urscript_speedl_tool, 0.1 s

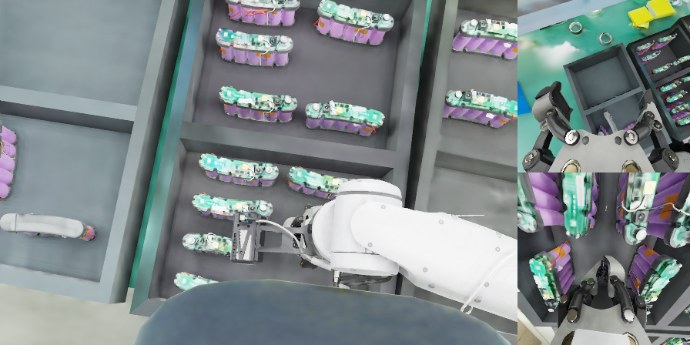R 58 966 69, -27 96 2, 8 0 100, 1. L -372 683 325, 43 60 67, 85 -3 -53, 121. Camera 1049, 0 98 17, 100 0 0

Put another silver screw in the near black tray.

speedl(in_tool([0.014, 0.005, -0.021, -0.02, 0.02, -0.01]), a=5) # right
rq_move(254) # right
speedl(in_tool([0.000, 0.000, 0.000, 0.00, 0.00, 0.00]), a=5) # left
rq_move(0) # left
